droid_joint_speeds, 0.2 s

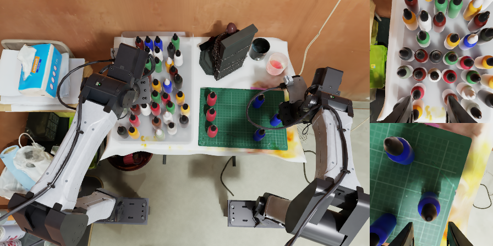R joints -17 83 61 -51 -10 -31, 300 -294 117, 32 8 -94, 26 -97 1, 31. L joints -19 80 79 -64 -12 -23, 316 158 218, 46 6 -89, 11 -99 -1, 31. Camera 4 7 897, 31 1 -95, 3 -100 0

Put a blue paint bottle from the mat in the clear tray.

[0.00, -0.01, 0.01, -0.01, 0.00, 0.00, 0.70, 0.47, -0.19, 0.01, -0.13, 0.11, 0.22, 0.69]
